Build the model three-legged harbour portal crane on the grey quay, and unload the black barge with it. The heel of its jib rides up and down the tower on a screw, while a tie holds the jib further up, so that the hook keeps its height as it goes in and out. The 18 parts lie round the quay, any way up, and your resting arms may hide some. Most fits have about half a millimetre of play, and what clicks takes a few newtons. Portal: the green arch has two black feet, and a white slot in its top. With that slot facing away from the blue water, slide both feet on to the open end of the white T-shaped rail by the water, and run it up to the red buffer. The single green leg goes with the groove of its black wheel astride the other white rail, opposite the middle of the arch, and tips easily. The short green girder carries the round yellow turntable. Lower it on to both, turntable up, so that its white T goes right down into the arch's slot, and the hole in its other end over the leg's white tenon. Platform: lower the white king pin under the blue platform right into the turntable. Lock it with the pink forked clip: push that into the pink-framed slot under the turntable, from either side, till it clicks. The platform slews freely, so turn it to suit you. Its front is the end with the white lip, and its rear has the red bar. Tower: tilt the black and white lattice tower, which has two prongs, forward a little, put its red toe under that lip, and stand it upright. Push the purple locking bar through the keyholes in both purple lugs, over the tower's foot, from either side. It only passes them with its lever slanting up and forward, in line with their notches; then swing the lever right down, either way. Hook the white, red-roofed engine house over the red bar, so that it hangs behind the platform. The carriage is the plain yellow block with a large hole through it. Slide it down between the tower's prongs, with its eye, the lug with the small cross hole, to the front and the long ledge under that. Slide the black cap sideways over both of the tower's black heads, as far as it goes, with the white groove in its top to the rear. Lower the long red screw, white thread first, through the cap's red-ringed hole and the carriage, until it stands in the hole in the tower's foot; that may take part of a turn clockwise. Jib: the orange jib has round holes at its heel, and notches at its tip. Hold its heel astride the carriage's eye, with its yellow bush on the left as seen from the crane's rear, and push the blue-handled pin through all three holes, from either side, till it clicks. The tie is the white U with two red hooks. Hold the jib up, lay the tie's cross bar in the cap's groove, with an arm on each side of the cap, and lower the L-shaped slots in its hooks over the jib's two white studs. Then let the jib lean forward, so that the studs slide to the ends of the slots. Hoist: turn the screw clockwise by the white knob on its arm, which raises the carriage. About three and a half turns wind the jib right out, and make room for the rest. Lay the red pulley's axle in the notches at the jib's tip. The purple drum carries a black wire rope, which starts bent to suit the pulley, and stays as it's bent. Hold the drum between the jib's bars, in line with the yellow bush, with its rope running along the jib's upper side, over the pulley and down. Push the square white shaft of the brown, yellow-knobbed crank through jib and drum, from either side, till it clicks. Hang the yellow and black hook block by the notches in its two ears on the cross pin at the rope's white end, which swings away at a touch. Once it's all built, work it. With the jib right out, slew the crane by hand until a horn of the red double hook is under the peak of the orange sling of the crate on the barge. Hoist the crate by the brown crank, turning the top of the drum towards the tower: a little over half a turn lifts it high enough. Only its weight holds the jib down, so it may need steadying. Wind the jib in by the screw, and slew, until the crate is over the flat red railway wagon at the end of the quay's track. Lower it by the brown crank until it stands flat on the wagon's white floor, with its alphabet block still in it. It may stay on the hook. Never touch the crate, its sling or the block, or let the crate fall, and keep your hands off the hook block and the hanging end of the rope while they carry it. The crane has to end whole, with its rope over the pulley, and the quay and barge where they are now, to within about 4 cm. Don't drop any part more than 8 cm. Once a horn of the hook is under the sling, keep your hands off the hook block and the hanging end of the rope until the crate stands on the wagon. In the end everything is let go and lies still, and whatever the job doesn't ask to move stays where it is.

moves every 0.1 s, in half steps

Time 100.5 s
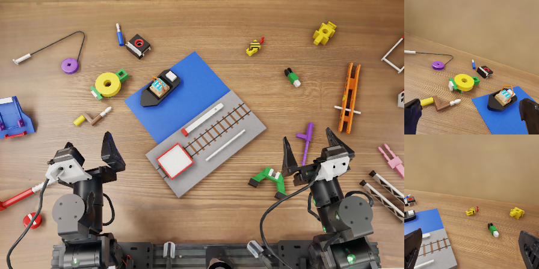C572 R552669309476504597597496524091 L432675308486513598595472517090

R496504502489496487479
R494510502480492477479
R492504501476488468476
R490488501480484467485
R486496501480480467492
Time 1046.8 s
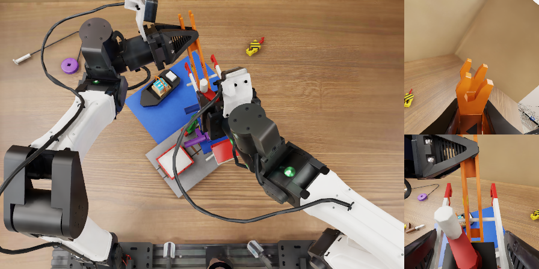C572 R502652327457538582590513541063 L492645356593501538531441425016

hold
hold
hold
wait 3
R500500500500502500490
R498500500
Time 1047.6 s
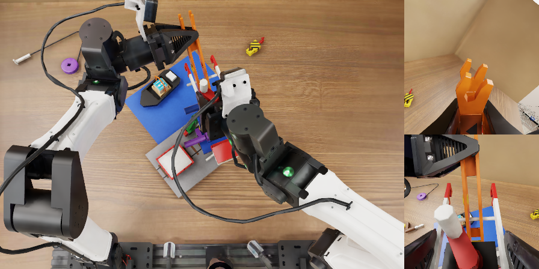C572 R502653327458539582590512541063 L492645356593501538531441425016

hold
hold
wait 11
R500502500
R500506500
R500510500
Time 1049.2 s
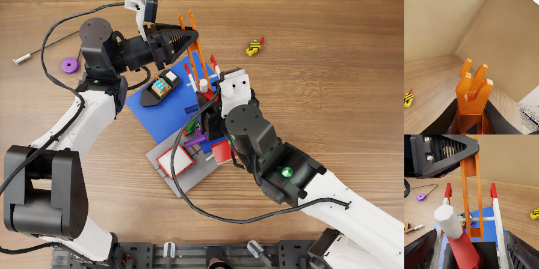C572 R502653327458538582591513540063 L492645356593501538531441425016

R500516498
R498518496
R498520494
R498524496501502490490
R502526496503504486490
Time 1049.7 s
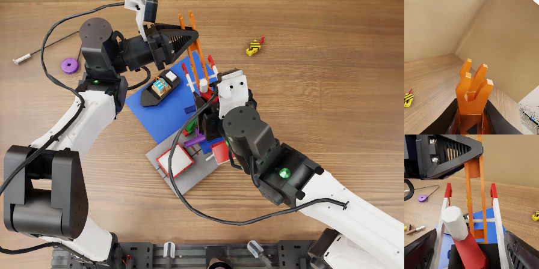C572 R500653327458537583591512540063 L492645356593501538531441425016

R504526498505504480490
R508526499506506476490
R508528501504504476490
R508528503502504478490
R510528505497502484490
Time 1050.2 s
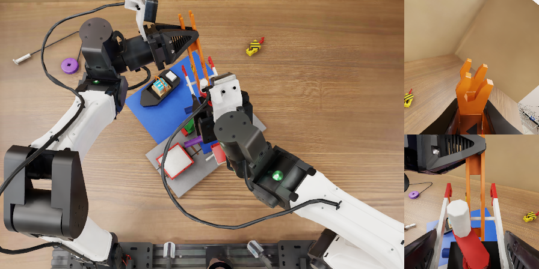C572 R500654327463537585592503539063 L492645356593501538531441425016

R512530507493502485490
R510530505493500489490
R508528503493500489490
R508528503495500492490
R508528503495500492490
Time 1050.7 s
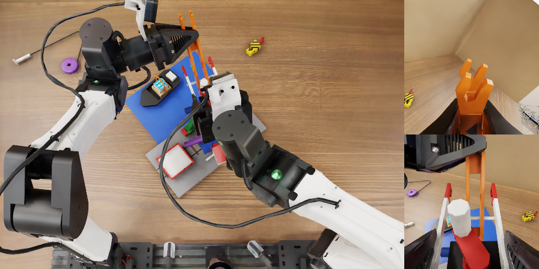C572 R500654327464538585592501539063 L492645356593501538531441425016

R508528503495500492490
R508528503495500492490
R508528501495500492490
R508526501494500494490
R506526500494500494490
R506524500494500496490
R504522500494500496490
R504520500
R504520500
R504520500
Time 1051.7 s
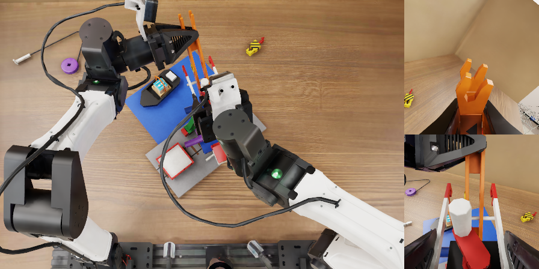C572 R500654327464539585592500539063 L492645356593501538531441425016

R504520500
R502520498
R502520498
R504520500
R504520498
R502520498
R502520498
R506522498494500498490
R508526499494500498490
R512528499492498497490
R514532499492498497490
R512532499492498495490
R510532499492500495490
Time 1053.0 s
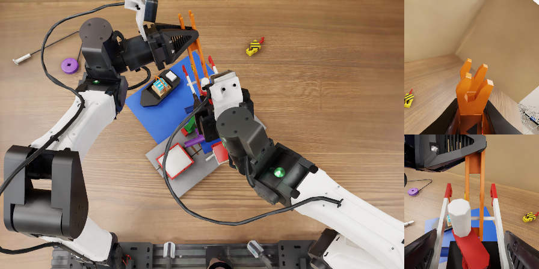C572 R501654327462539584591501541063 L492645356593501538532441425016

R512532499494502494490
R512532501494502494490
R514532499494502494490
R514532497494502494490
R512532495494502494490
R511532493494502494490
R511532493494502494490
R509532493494502494490
R508532495494502494490
R508532497494502494490
R510532497494502494490
R512532499494502494490
R512532497494502494490
R512532497494502496490
R512532497494502496490
R512532497492502493490
R512534497492502493490
R510530499494502496490
R510530499494502496490
R510532497494502496490
R510532497492502493490
R512532497492502493490
R510530497494502496490
R510530497494502496490
R510532497494502496490
R510524499494502496490
R508518499494502496490
R504508496
R500502496498500498490
R498494496
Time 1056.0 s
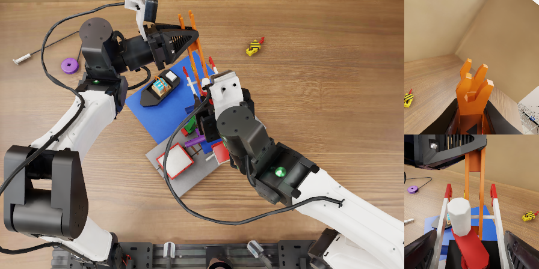C572 R501654327462540583591500542063 L492645356593501538531441425016

R498486498
R496480498502500502490
R494472500
R494474498
R494474500504500504490
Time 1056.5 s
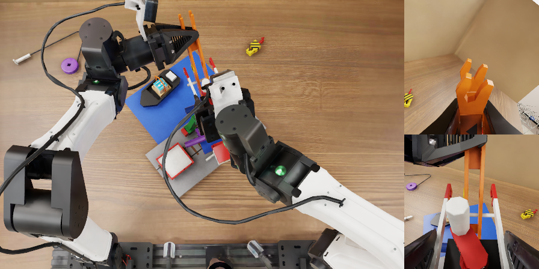C572 R501655327463543582591499542063 L492645356593501537531441425016

R494474500506500504490
R494474500506500504490
R494474498506500504490
R494474498506500506490
R494474498506500506490
R496476500506500504490
R498476500506500504490
R498476500504500504490
R496478500504500504490
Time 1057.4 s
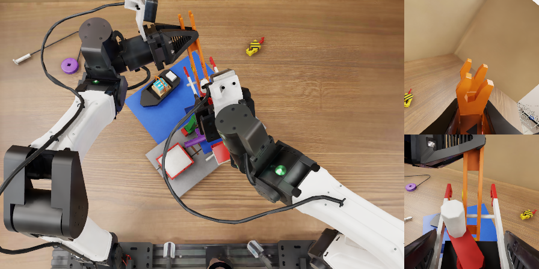C572 R501654327463542583591499541063 L492645356593501537531441425016

R496480500504500504490
R498488498
R498492498
R498492498
R500492500
R500492500
R500492500
R500494500
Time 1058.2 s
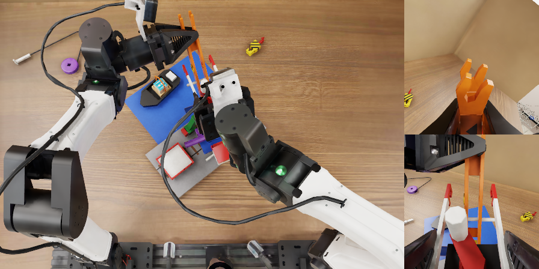C572 R501652327463541583591499541063 L492645356593501537531441425016

hold
hold
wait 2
R506500500499500508490
R510502503497500516490
R512510501495500520490
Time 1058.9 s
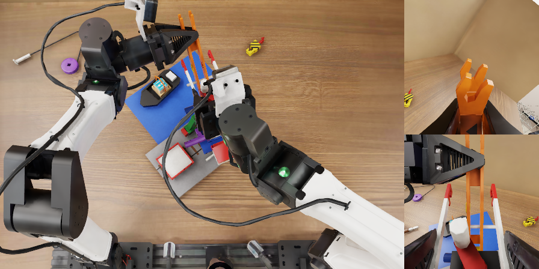C572 R501648327460536585591505541063 L492645356593501537531441425016

R512528499491500519490
R510542497487498511490
R508542497488498503490
R506536498490498499490
R506534498492498497490
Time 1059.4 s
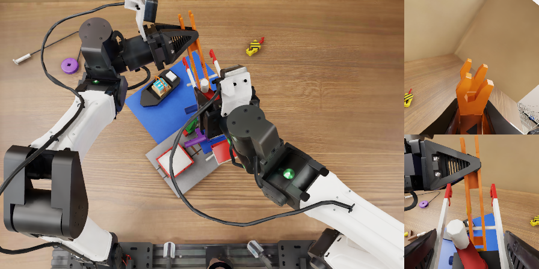C572 R501648327458534584591513540063 L492645356593501537531441425016

R508534499492498495490
R508536499492498495490
R506528498494498496490
R502518500
R500510500
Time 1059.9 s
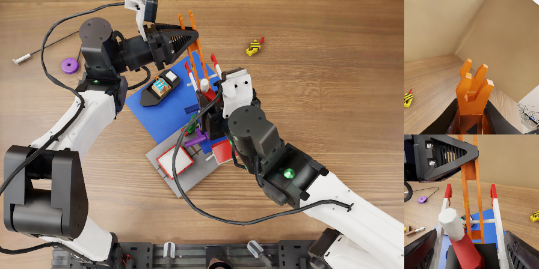C572 R502651327457536583590513541063 L492645356593501537531441425016

R502508500
R502506500
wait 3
R500506500
R500510500
R500514500
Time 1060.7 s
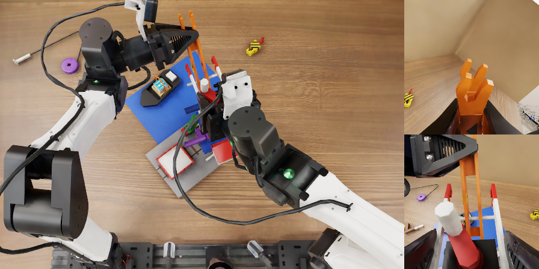C572 R503653327458537583590513541063 L492645356593501538531441425016

R498514502
R494508500
R492506497
R490506497502500496490
R488508497503502492490
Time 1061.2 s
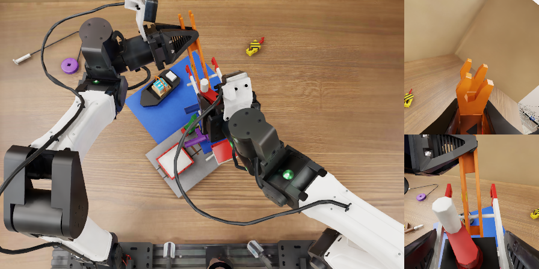C572 R503654327458537583591513541063 L492645356593501538531441425016

R492512499505504484490
R492514499508504478490
R492514499508504478490
R494512502508504478490
R496512504503502484490
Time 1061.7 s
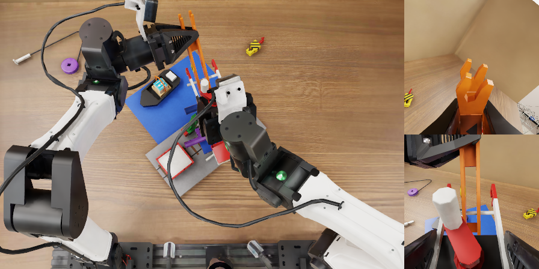C572 R502657327462539584592503540063 L492645356593501538531441426016

R498512504499502488490
R498508504499502492490
R498508504499502492490
R496506504498502494490
R494506502498502494490
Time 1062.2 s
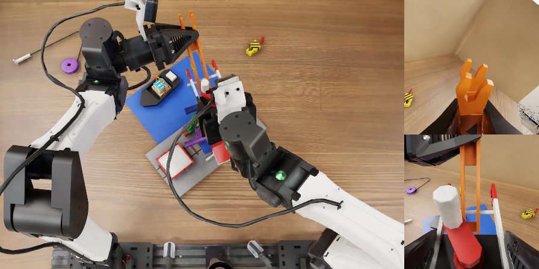C572 R502657327463539584592502540063 L492645356593501538531441426016

R494506502498500494490
R496506502498502494490
R498506502
R498506502
R498504500
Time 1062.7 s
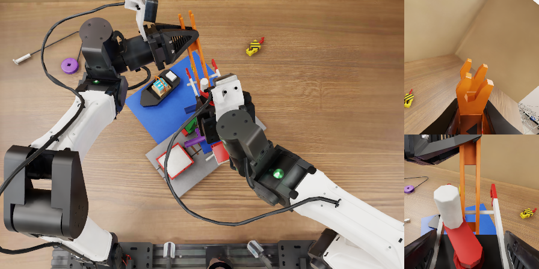C572 R502657327464540584592500539063 L492645356593502538531441425016

R500504500
R500504500
R500504500
R500504500
R500504500
R500504500
R500504500
R500504500
R500508500492498495490
R498510500484498493490
R496510500480498495490
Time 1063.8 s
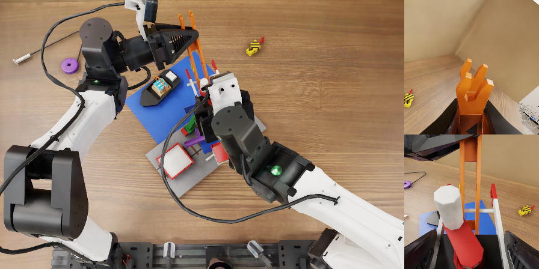C572 R502657327467545583592498538063 L492645356593502538531441425016

R494510500478496496490
R494508500484496501490
R496504500492496503490
R498506500496496506490
R498506500496496504490
